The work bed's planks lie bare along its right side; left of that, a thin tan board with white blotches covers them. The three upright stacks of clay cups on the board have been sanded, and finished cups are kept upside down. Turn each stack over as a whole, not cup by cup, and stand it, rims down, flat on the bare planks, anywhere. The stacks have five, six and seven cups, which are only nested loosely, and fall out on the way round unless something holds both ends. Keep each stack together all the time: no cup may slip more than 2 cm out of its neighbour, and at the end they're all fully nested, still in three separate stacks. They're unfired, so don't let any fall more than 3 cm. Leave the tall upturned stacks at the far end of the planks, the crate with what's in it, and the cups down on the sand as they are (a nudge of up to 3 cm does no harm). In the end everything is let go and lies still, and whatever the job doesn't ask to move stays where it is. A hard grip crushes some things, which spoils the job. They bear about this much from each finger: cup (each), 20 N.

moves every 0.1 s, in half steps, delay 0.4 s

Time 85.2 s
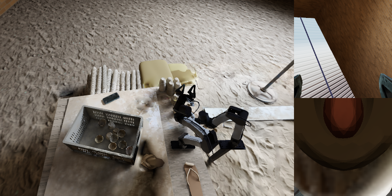C554 R587805408412544519524507597068 L576697421547457577454562563097

R476486525514510514500
R478484525512510514500
R478486525512510514500
R481490524513510512500
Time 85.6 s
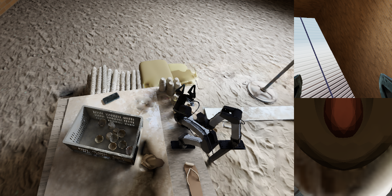C554 R586812409413545520526506596068 L576697421547457577454562563098

R485490522511510510500
R487494520509510507500
R489500519507510505500
R489500519507510505500
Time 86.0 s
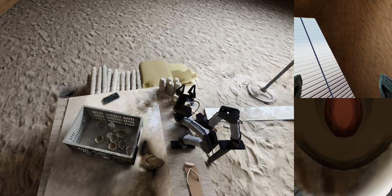C554 R584813409412543521526505597068 L576697421547457577454562563098

R492500517507510505500
R494500515508510503500
R494500515508510503500
R494500515506510503500
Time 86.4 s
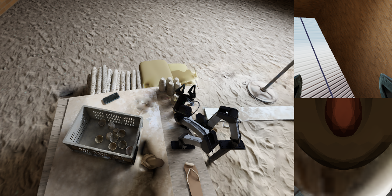C554 R584813410412541522526504597068 L576697421547457577454562563098

R494500515506510503500
R496500514506508503500
R498498512504506501500
R501498508
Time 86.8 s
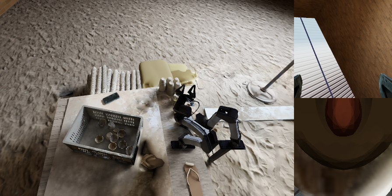C554 R583813410411541522526504596068 L576697421547457577454562563098

R499498504
hold
hold
hold
